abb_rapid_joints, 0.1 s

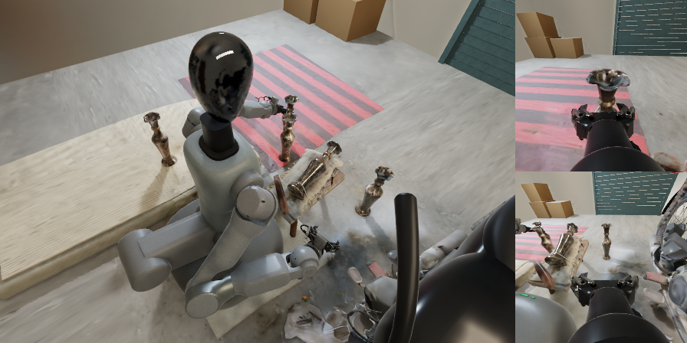R joints -112 78 72 136 16 -35 -43, 292 -319 406, 76 26 -59, 29 -96 -5, 97. L joints 4 -52 47 -22 -85 2 5, 775 570 277, 84 19 -51, 21 -98 -1, 90. Camera -247 -588 1479, 35 53 -78, 84 -55 0
T_ROB_R: MoveAbsJ [-111.6,77.9,71.9,136.3,16.3,-35.5,-43.1], vmax, fine, tool0;
T_ROB_R: g_MoveTo 96.6;
T_ROB_L: MoveAbsJ [4.5,-51.5,47.4,-22.3,-85.3,1.7,5.0], vmax, fine, tool0;
T_ROB_L: g_MoveTo 89.7;

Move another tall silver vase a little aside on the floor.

T_ROB_L: MoveAbsJ [4.2,-51.6,47.2,-22.5,-85.5,1.8,4.9], vmax, fine, tool0;
T_ROB_L: g_MoveTo 96.1;
